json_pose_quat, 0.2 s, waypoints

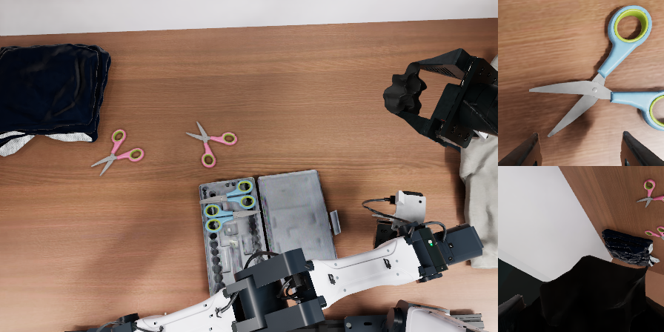R 325 -211 387, 61 51 -60, -79 41 -46, 68. L 199 -272 37, 46 -14 -88, -17 -98 6, 49. Camera 29 33 896, 36 -1 -93, -4 -100 0
{"right": {"position": [0.325, -0.211, 0.387], "rotation": [0.448, -0.541, 0.711, 0.021], "gripper": 0.068}, "left": {"position": [0.199, -0.272, 0.037], "rotation": [0.052, 0.966, -0.076, 0.242], "gripper": 0.049}}

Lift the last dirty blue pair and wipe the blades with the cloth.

{"right": {"position": [0.325, -0.211, 0.388], "gripper": 0.028}, "left": {"position": [0.222, -0.282, 0.053], "rotation": [0.074, 0.944, -0.196, 0.255], "gripper": 0.050}}
